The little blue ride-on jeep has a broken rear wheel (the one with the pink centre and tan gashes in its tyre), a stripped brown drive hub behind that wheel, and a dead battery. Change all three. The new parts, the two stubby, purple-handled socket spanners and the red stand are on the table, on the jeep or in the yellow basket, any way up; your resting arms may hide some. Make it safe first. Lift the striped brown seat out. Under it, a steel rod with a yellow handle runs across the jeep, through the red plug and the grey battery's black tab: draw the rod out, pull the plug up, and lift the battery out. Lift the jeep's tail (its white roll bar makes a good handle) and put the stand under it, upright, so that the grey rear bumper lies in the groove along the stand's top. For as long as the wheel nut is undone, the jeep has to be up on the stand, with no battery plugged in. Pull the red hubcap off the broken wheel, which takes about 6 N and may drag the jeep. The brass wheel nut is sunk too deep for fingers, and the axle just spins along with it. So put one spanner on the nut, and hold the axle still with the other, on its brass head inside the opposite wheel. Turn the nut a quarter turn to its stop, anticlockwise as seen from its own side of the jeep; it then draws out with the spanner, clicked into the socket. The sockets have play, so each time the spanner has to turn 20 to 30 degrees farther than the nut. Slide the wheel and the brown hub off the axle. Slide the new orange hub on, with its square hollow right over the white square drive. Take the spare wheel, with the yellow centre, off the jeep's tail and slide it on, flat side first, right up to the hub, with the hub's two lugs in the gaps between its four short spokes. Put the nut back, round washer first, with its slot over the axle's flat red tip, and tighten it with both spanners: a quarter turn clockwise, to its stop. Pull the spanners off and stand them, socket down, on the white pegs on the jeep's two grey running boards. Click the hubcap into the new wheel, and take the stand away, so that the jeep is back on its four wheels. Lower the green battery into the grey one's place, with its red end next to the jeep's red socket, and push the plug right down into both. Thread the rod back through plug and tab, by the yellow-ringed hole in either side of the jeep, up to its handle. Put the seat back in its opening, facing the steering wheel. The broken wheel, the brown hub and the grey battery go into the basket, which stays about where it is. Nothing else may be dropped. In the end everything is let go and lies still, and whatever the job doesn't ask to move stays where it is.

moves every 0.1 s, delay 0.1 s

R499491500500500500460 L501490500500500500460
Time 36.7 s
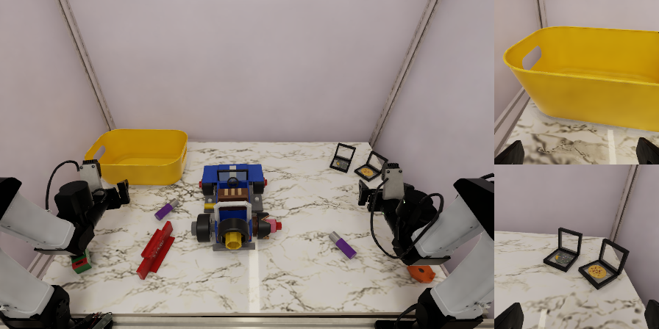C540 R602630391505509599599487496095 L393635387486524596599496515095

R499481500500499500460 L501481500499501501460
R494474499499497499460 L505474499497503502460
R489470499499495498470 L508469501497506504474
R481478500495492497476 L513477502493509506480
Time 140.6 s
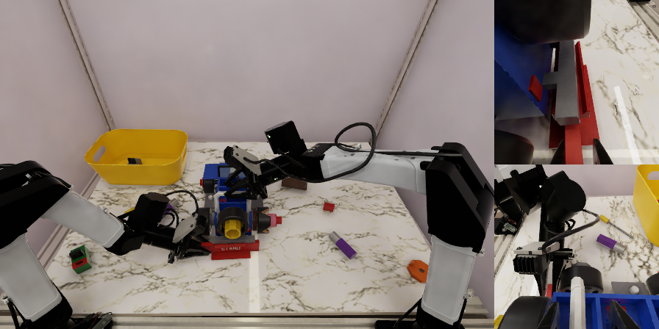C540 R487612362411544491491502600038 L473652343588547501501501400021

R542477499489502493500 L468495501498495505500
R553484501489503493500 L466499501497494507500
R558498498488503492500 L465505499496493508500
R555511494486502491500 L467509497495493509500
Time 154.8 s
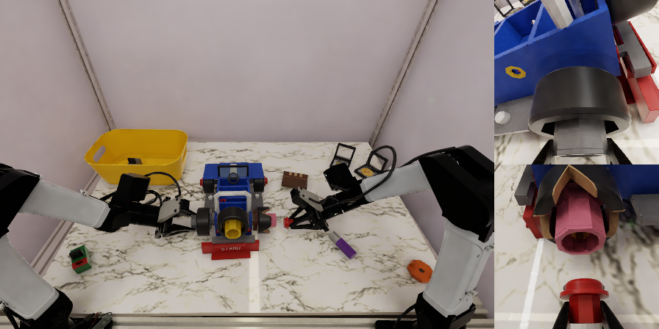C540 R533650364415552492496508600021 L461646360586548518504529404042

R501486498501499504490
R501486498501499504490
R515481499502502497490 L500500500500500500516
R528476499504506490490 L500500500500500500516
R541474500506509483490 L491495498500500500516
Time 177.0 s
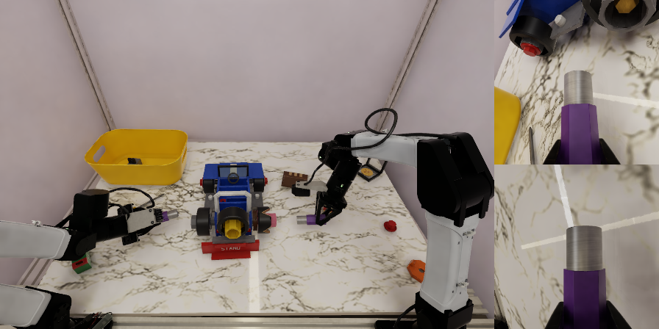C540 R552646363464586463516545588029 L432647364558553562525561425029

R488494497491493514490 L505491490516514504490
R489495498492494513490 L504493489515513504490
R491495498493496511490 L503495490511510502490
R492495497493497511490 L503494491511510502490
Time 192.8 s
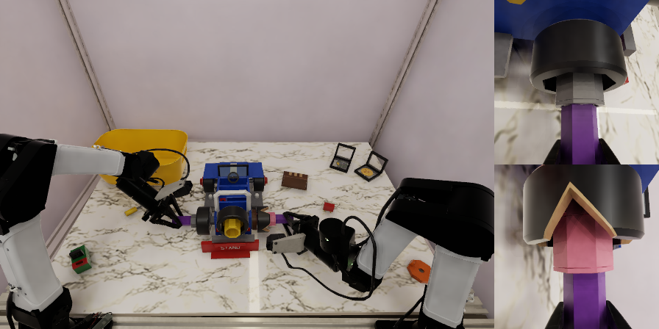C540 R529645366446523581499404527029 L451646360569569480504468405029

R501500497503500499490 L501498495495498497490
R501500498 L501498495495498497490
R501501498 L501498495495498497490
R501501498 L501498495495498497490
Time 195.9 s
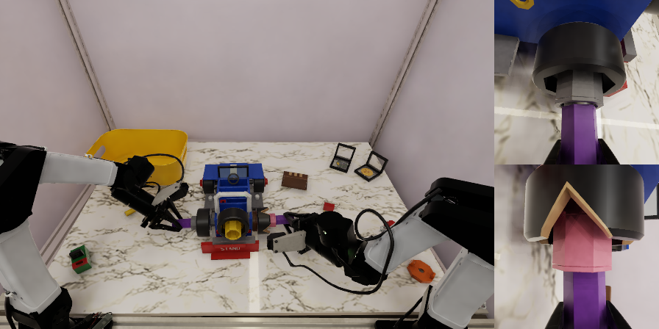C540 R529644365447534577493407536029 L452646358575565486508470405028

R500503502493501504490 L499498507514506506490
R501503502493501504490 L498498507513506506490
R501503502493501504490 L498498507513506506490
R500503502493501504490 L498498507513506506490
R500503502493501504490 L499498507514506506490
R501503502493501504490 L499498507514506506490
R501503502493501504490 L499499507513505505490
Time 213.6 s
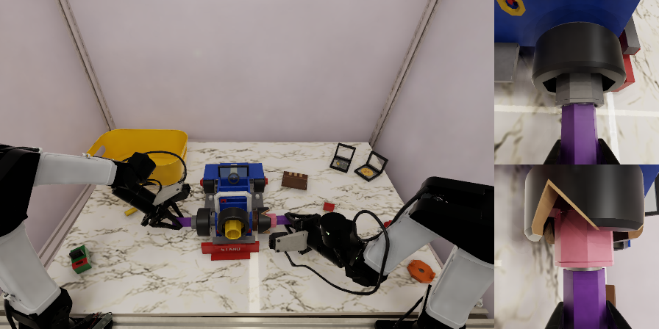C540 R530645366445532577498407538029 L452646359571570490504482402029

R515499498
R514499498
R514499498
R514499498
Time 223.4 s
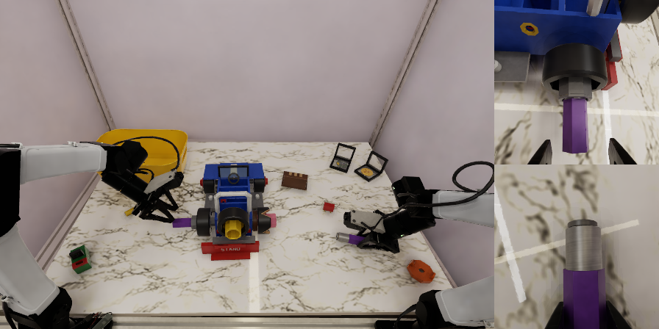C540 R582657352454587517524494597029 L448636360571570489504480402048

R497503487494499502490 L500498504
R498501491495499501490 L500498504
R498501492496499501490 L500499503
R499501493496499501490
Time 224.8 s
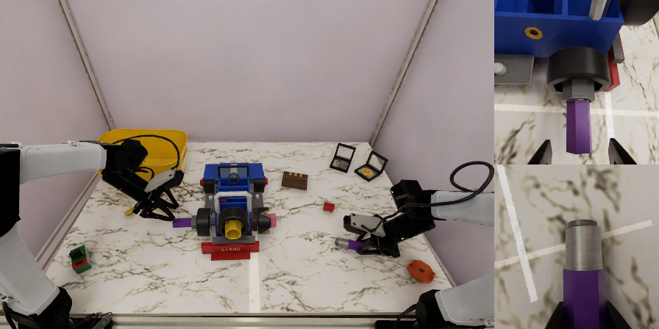C540 R581657349452587511523500597029 L449635361571570490504481402048

hold
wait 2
R500500501500501500537
R501500501500501500537
R501499501500501499535
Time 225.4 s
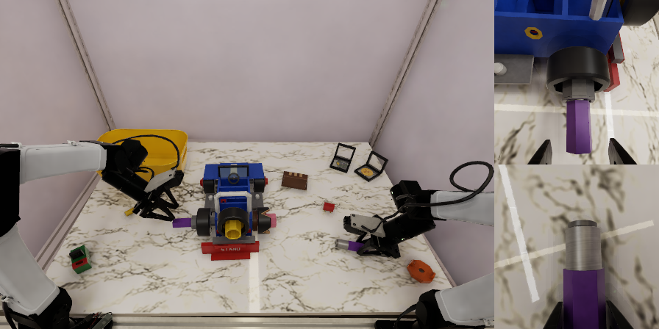C540 R581657349452587511523501597047 L449635361571570490504481402048

hold
hold
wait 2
R502487501
R503475501
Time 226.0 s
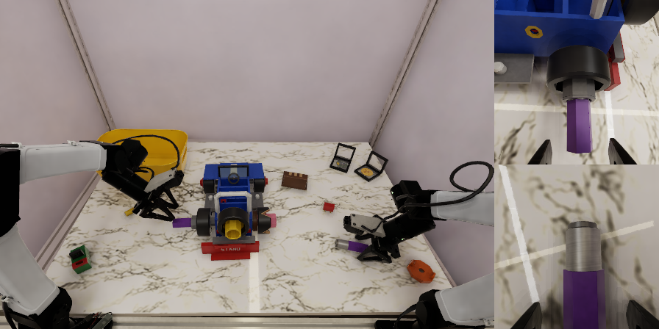C540 R581657349451587511523501597066 L448635361571570490504481402048

R498462504502499500500
R493454506503498501500
R477456508502495503500
R462459508501492505500
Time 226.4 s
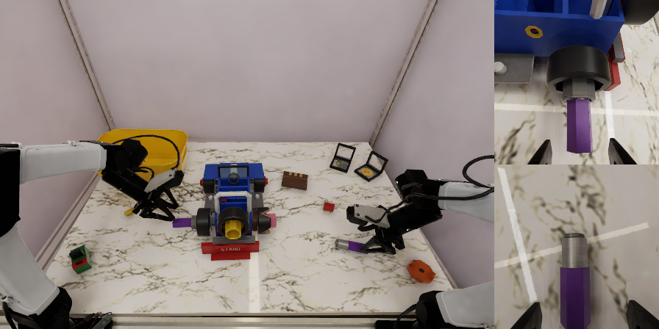C540 R580645351451586513522497598066 L448635361571570490504481402048

R452467509500490507500
R453474512499492508500
R456481514498494508500
R456486515498495508500
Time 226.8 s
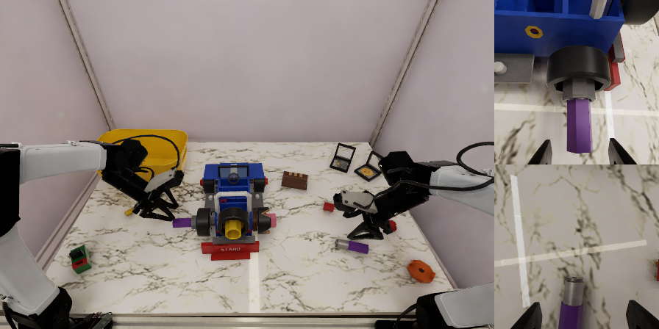C540 R566637354445583507509498600066 L448635361571570490504481402048

R453486516499495509500
R452486519501495509500
R450489521502495510500
R449490522502496510500
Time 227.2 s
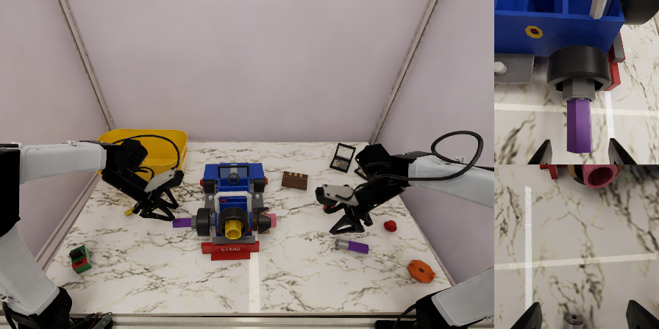C540 R555635356441581501503501600066 L448635361571570490504481402048

R452492521502496510500
R453493520502497510500
R457494519503498509500
R460495517503498509500
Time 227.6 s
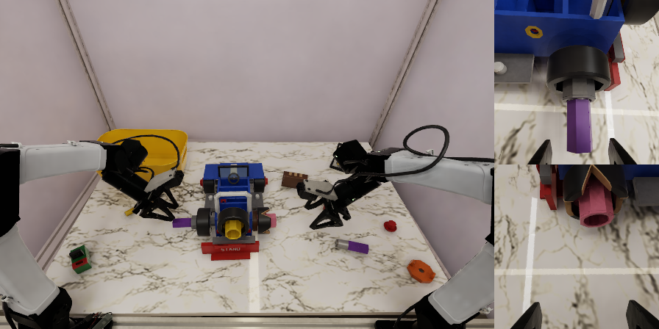C540 R541636360436576496497503600066 L448635361571570490504481402048

R470494514503499507500
R474495513503499507500
R477495511503500506500
R477496510503499506500
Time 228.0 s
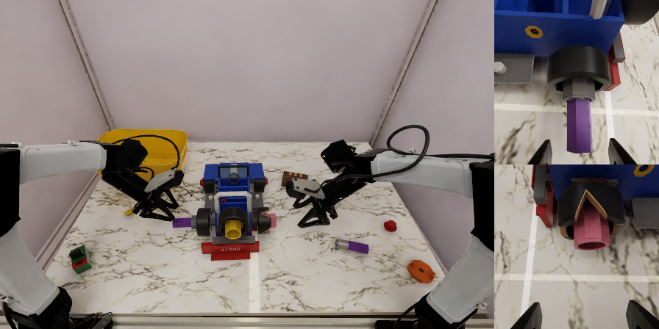C540 R535637362433574495495503600066 L448635361571570490504481402048

R478497509503499505500
R481495510503500505500
R483496509503500504500
R483496509503500504500
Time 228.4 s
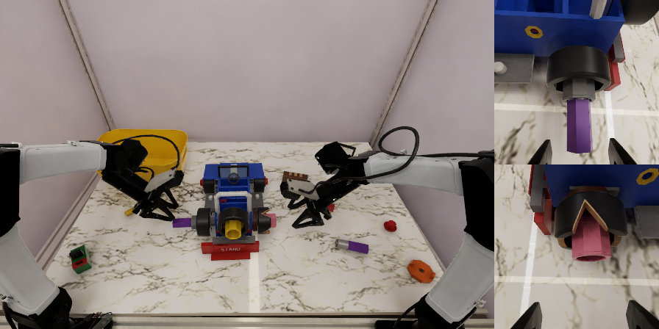C540 R532639362432573494495503600066 L448635361571570490504481402048

R483498508503500504500
R484497507503500504500
R486496507503500504500
R488496507503500503500
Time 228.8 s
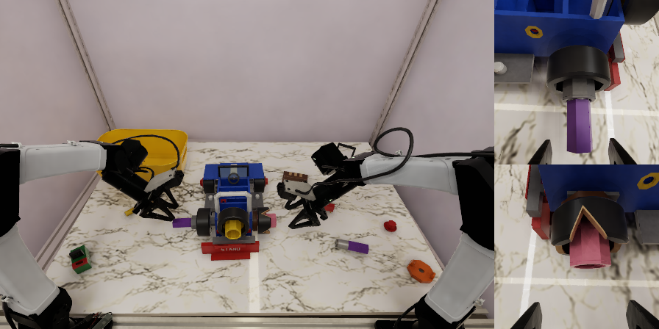C540 R530639362432573494495503600066 L448635361571570490504481402048

R489497506503500503500
R490497506503500503500
R490496506503500503500
R491496505503500503500
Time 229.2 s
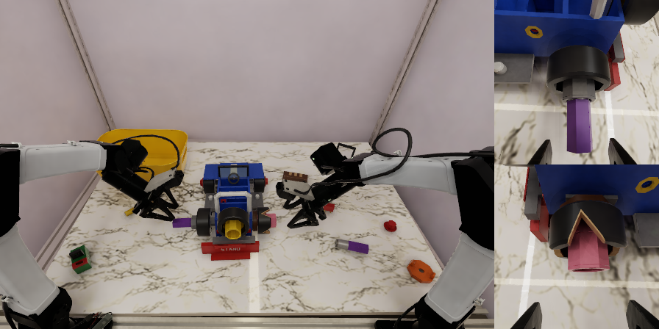C540 R529639363431573495495503600066 L448635361571570490504481402048

R491497505502500502500
R492497504502500502500
R492497504502500502500
R492497504502500502500
R492497504502500502500
R492497504502500502500
R492497504502500502500
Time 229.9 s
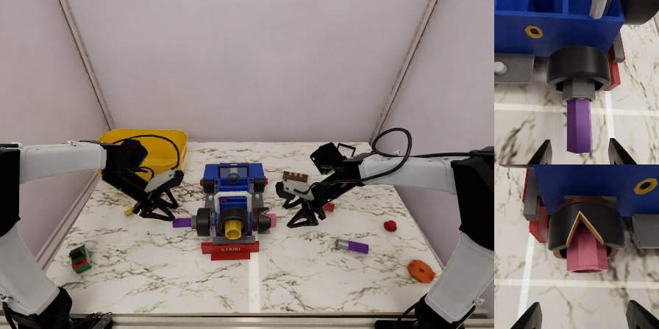C540 R529639363431572495495502600066 L448635361571570490504481402048

R493497504502500502500
R495497504
R497497504
R498497503
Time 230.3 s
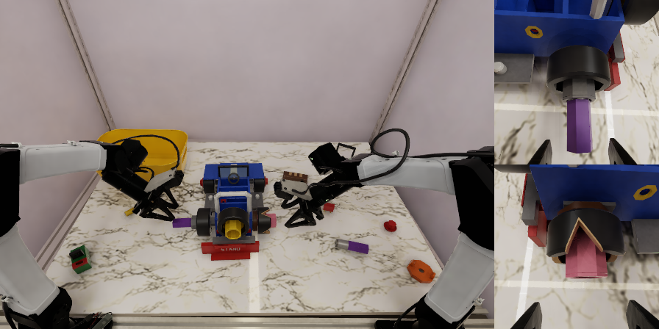C540 R527639363430572495495502600066 L448635361571570490504481402048

R498497503
R498497503
R498497503
R498497503
R498497502
R499498502
hold
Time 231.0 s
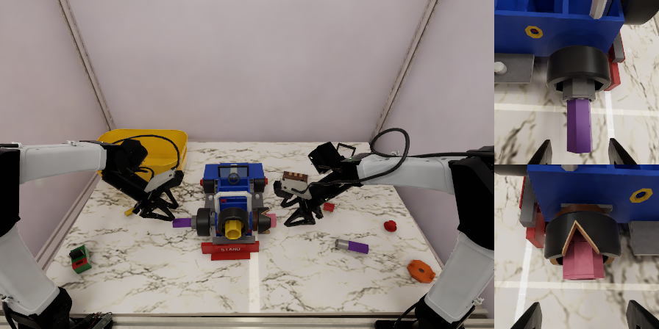C540 R527639364430572496495501600066 L448635361571570490504481402048

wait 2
R495504500
R490509500501499502500
R487513499
R487515498
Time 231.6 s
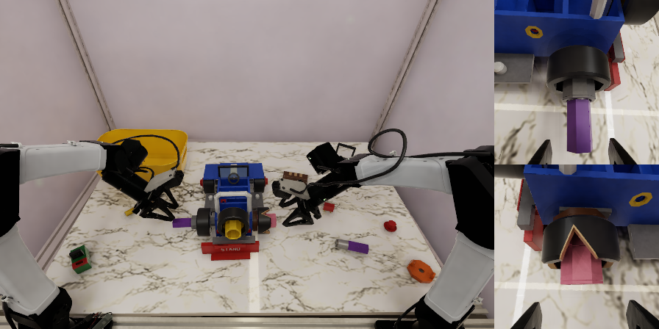C540 R524640364429571496494500600066 L448635361571570490504481402048

R492513497
R495513497
R497514496
R498515495
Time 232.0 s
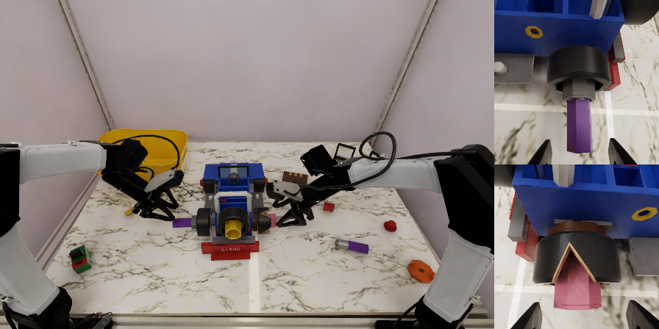C540 R521641365428569497493498600066 L448635361571570490504481402048

R498516494497501499500
R498516494497501499500
R499516494498501498500
R500515494498501498500
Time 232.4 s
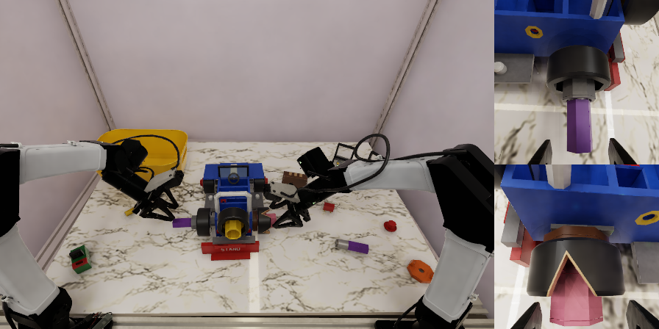C540 R519643365427569496494499600066 L448635361571570490504481402048

R501513494
R503512495498501498500
R504512495498501498500
R505512494498501497500
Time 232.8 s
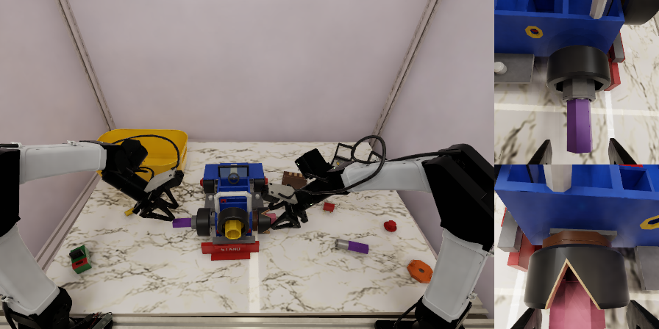C540 R518644365427568496494499600066 L448635361571570490504481402048

R505511494498501497500
R506511494498501497500
R506511494498501497500
R506511494498501497500
R506511494498501497500
R506511494498501497500
R505509495499501497500
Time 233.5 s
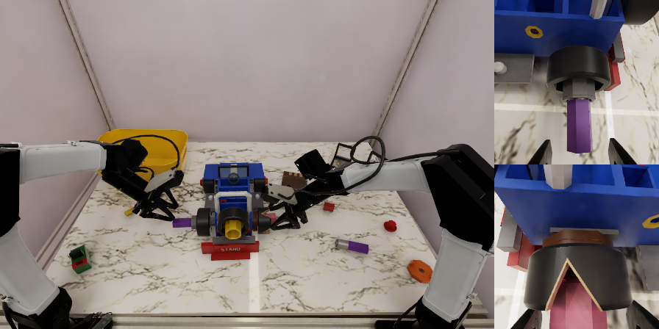C540 R518645364427568496494500600066 L448635361571570490504481402048

R504505498
R502502500
R501501502
hold
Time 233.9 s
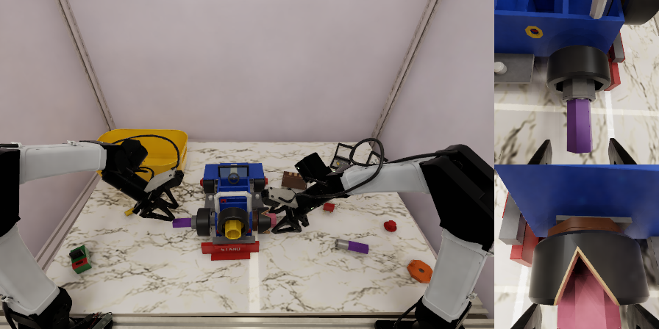C540 R519647363428570495494501600066 L448635361571570490504481402048

R501500502
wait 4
R501500501501500500460
R501500501500500500460
R501500500500500500460
R501500500500500500462
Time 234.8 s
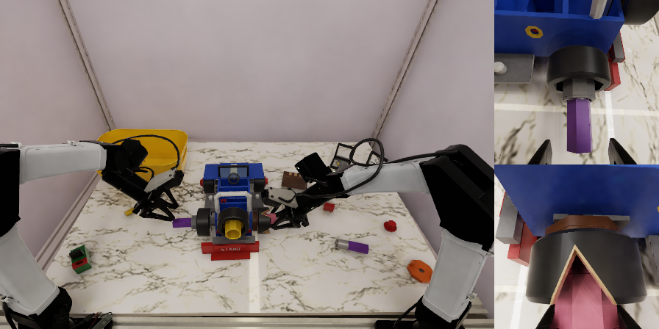C540 R519647363429570496494501600039 L448635361571570490504481402048

R501499500500500500462
R501499500500500500462
hold
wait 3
R507500500 L504491500498495501540
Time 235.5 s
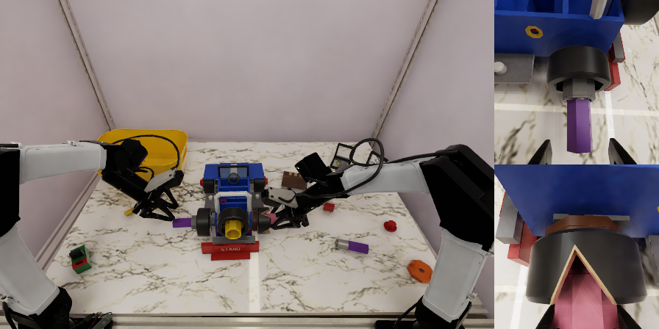C540 R519647363429570496495501600039 L448635361571570490504481402048

R514500501 L508482501495490503540
R520500501 L512474502493486504531
R524500499 L514470504493483505507
R528499499 L516470504492482505500
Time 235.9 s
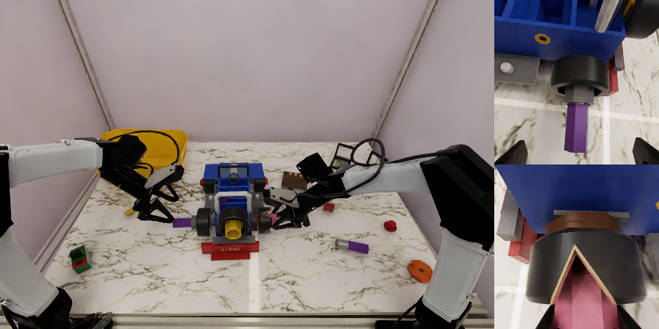C540 R521647363428569495494501600039 L450629361570571495515478404093

R529498499 L514471503491480505500
R529497499 L513472504490478504500
R528494500 L513471504490477503500
R526485501503501500490 L513471505490477502500
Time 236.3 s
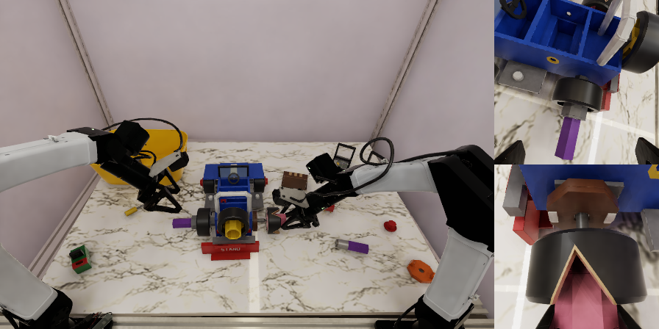C540 R528647364428569495495502600039 L454620361569573501533471410093

R523476502505502501490 L514470506491477501500
R512460504510503504490 L513472506492478499500
R501447507514503506490 L512474506493479499500
R497447508514504507490 L511478506494482498500
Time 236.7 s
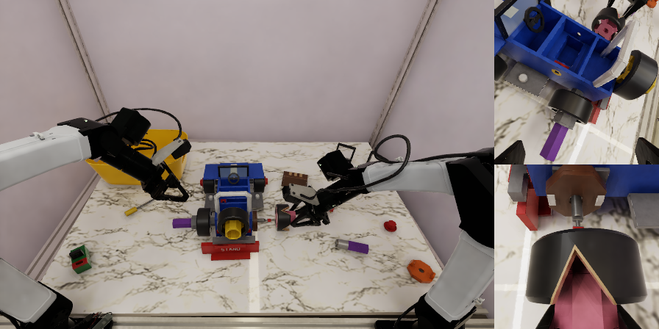C540 R533641365428569501498497600039 L457612361568573508550462422093

R491449509513505508490 L512477508496483498500
R487450512512505508490 L512478508497484497500
R481446514513505510490 L513476509498484497500
R482453512512504509490 L511479509500488497500
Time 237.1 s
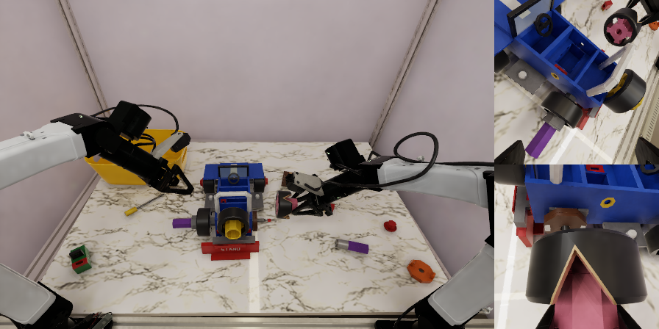C540 R532632366426566509503490599039 L459609361567573512559457432093

R478446516514504511490 L511477511501488496500
R475440519516504513490 L512477511501487495500
R470433521518504515490 L514474511500486494500
R475439519516503513490 L513476510502489495500
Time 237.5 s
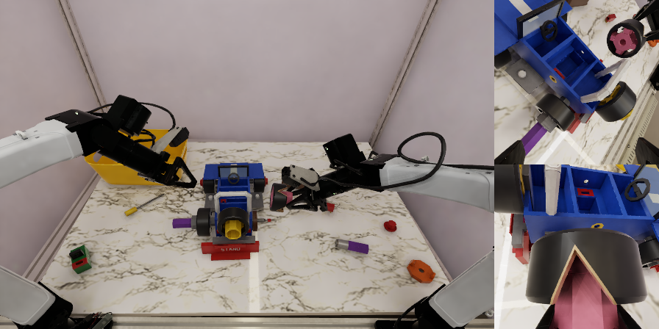C540 R527625367423562515507484599039 L461605361567572516565452442093

R474437519516503515490 L513474511502488494500
R472435519516503516490 L513474512501487493500
R468431519517504518490 L515472512501486492500
R464428519518503520490 L517468513500484490500
